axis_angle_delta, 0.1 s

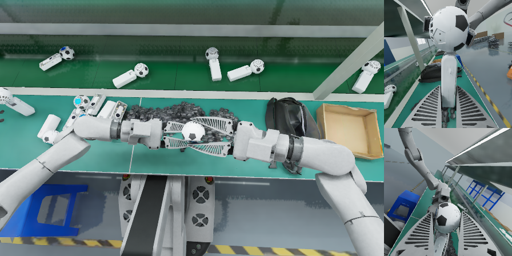R 435 -168 260, 22 96 -16, 85 -11 51, 63. L 464 -166 143, 3 -97 -24, -97 3 -23, 32. Camera 237 -184 766, 39 4 -92, 4 -100 -3

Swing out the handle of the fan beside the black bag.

right rotation: 0.52 -0.08 -0.85 0.1; gripper: 2.2
left position: -0.1 0.0 0.1; rotation: -0.06 1.00 -0.01 0.4; gripper: 5.4
